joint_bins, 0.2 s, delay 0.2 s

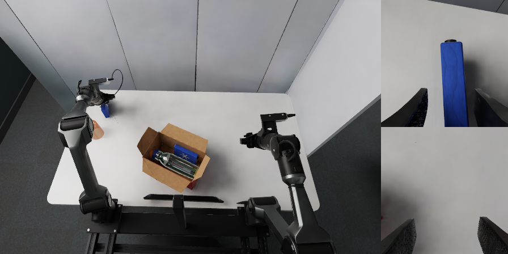R joints 4 52 -51 0 61 0, 228 -290 263, 55 3 -83, 7 -100 1, 60. L joints 15 132 -100 -2 36 1, 539 443 71, 46 13 -88, 27 -96 0, 43. Camera -158 -40 978, 51 1 -86, 2 -100 0

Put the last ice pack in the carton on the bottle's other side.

128 128 128 128 128 128 163 128 128 128 128 128 128 39
